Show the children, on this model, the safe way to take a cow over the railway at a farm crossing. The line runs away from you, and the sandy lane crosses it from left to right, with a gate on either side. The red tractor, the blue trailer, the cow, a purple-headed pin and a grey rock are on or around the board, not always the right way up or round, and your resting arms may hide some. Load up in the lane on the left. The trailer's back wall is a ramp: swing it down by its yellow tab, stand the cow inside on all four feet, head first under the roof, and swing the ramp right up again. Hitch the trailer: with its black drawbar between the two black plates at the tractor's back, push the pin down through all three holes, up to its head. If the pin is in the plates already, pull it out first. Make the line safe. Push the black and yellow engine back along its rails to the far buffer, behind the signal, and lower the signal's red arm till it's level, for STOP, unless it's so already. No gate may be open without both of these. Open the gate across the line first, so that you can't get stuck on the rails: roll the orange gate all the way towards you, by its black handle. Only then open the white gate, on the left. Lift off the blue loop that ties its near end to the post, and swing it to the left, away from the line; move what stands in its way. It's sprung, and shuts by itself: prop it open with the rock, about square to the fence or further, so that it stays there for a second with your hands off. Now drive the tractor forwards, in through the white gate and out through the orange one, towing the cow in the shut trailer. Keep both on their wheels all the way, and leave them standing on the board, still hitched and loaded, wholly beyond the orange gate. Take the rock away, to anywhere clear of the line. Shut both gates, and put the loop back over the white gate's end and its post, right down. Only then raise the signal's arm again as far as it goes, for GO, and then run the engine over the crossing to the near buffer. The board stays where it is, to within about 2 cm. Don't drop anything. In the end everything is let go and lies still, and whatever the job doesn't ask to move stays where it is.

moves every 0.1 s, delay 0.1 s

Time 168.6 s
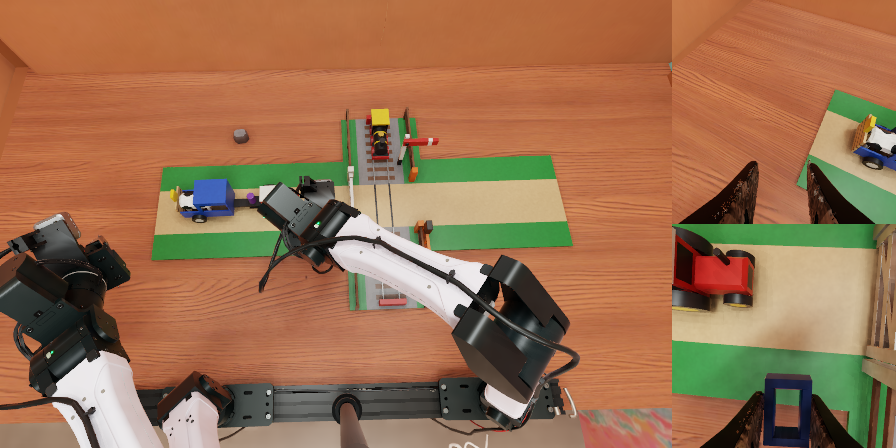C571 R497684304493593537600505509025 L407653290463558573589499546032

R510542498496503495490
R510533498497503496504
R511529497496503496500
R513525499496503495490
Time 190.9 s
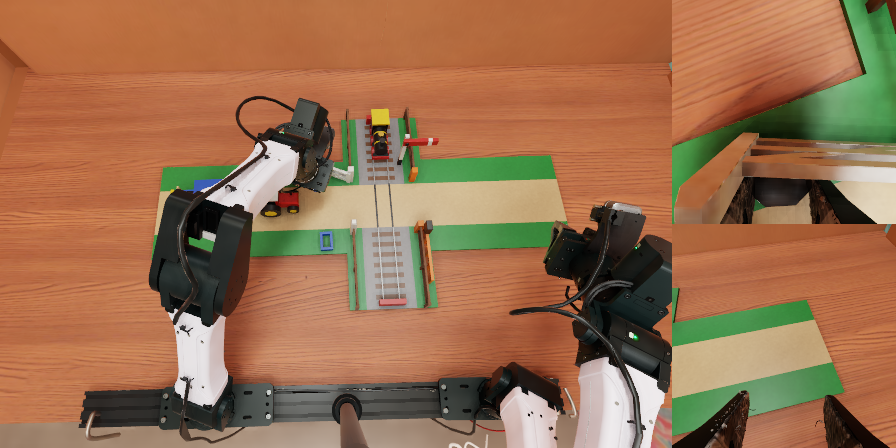C571 R603654299518558580598500478043 L493696342511595530595500468033

hold
hold
hold
L500500500500500500530
L499499501500500500530
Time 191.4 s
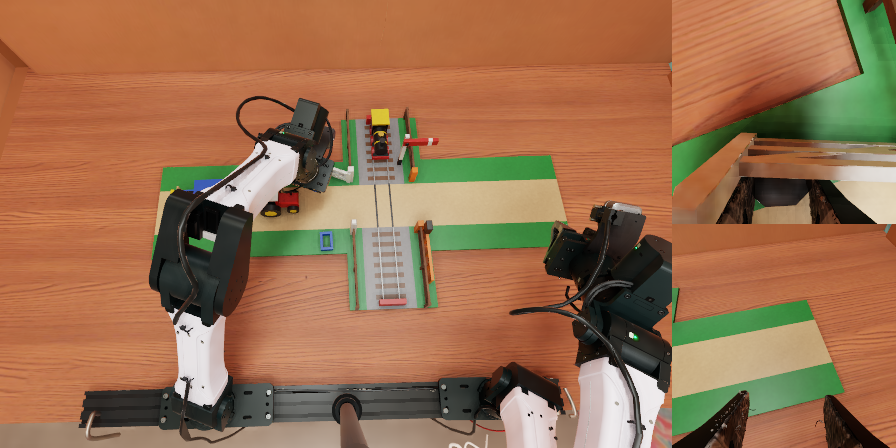C571 R603654299518558580598500478043 L493696342511595530595499467039

L499490503501500500519
L498481505502499500500
R485502502498499503500 L498474503
R470503504496498505500 L497466504504499500500
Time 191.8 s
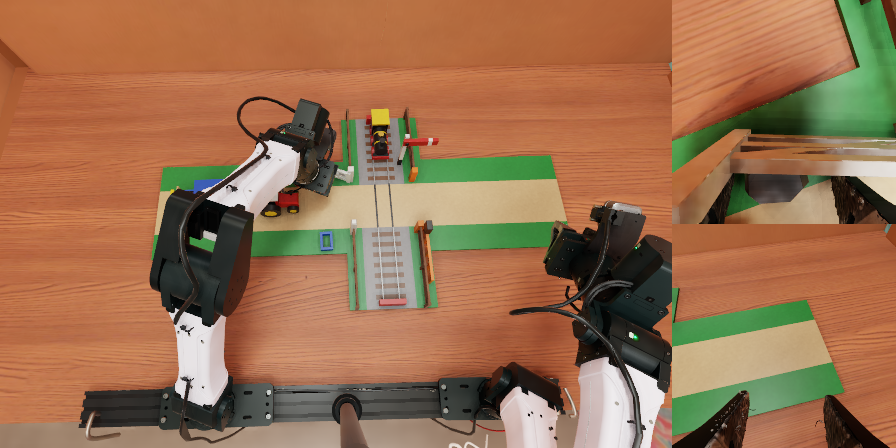C571 R602654299517558580598500479043 L494696341511595528594499467063

R474503503497499506500 L498467505505499499500
R476499503497503506500 L498461505506499499500
R473498503496504506500 L498454505507499499500
R465497505496503507500 L498450505508499498500
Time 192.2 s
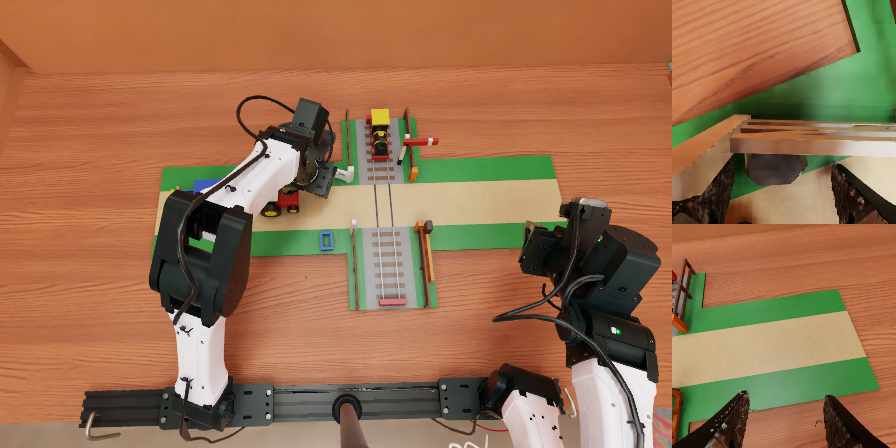C571 R590657300508564577599504487043 L493695339510596525594499467063

R479490506499505505500 L499453508508499498500
R480489508499507505500 L490456501507496498500
R475490508497506504500 L481459495506494498500
R467491509497505505500 L473460488505492499500
